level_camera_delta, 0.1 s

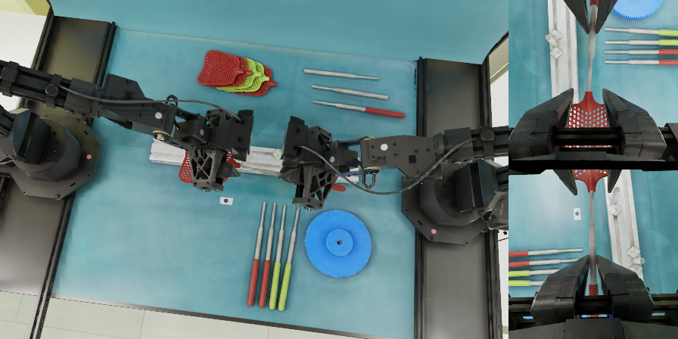R 73 741 212, -59 80 7, 18 5 98, 8. L -23 730 231, 55 83 -7, -14 0 -99, 34. Camera 897, 1 96 29, 100 -1 0

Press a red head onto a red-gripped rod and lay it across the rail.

R498497499499500501492 L498477515500501500501
